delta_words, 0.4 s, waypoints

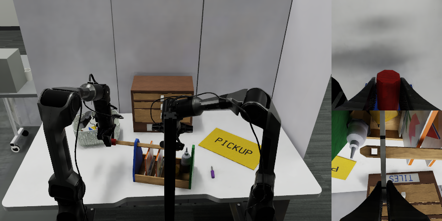R 27 683 899, 4 85 53, -100 0 8, 4. L -221 731 927, 7 100 -2, 17 1 98, 25. Camera 870, 0 54 84, 100 0 0

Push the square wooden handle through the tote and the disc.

R right 0 close 4 L right 13 near 1 tipright 1 close 25
